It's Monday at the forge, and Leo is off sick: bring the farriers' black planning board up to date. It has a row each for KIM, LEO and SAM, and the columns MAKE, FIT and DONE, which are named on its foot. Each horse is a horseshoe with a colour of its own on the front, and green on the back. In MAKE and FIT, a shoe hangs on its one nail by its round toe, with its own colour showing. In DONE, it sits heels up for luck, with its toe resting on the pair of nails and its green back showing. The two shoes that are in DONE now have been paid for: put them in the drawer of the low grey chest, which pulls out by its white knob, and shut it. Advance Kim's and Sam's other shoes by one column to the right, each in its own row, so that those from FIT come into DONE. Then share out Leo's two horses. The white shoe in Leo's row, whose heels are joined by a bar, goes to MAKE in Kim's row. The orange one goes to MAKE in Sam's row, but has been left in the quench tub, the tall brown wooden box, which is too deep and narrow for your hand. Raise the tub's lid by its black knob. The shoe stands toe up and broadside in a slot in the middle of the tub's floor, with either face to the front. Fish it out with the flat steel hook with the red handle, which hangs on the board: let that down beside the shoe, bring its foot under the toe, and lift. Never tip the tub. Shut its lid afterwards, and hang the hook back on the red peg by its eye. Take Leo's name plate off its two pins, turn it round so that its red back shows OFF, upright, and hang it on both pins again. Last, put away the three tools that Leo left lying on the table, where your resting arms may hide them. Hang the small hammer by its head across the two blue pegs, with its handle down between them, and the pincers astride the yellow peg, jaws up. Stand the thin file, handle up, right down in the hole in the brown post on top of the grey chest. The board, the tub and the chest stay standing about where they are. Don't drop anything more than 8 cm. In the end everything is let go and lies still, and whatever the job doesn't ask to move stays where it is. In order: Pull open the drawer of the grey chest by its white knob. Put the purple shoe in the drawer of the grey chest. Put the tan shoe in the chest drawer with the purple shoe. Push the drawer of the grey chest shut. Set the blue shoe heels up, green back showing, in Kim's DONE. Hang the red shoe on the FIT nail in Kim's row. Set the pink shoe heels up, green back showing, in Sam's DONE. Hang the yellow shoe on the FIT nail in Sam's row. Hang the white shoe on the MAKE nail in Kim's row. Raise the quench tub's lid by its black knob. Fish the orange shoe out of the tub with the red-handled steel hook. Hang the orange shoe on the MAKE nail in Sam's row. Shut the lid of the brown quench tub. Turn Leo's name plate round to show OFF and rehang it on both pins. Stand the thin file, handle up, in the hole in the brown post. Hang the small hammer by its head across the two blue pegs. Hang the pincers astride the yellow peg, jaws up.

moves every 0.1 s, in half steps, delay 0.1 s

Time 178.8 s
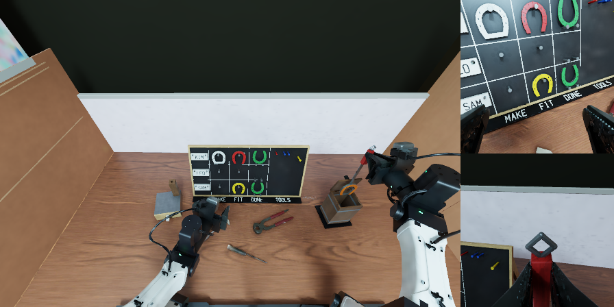C546 R605616359487508599599499513016 L485669348539521590592503460081

R402518497493510507490 L546480534514468500506
R414524519486514511490 L544486524514464497506
R423528536482518516490 L545486517516464496500
R431528553478520514490 L542494505511464494500
R438516566479522513490 L540498497510464493500
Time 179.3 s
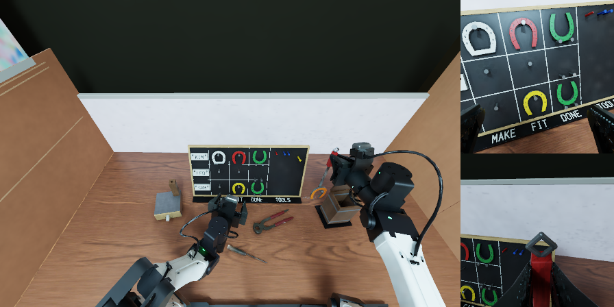C546 R578619361482516597598505518016 L499668351527512596596508472089

R438508566480524509490 L538498487511466491500
R434508561482524507490 L537502480510466490500
R428508550483522506490 L534510471510468490500
R425508545486522503490 L531512466508468489500
R421510535487520502490 L527520470506470489500
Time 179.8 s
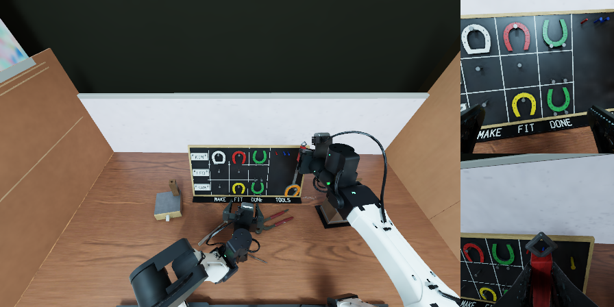C546 R557624373485531594599510512016 L510669346513504599599505487089

R418510529490520499490 L525520474506470489500
R415512521490520496490 L513512498504476490500
R412512512491520494490 L503506517503484494500
R412512504496518493490 L499498518503490494500
R414510499499518493490 L502498513501494496500
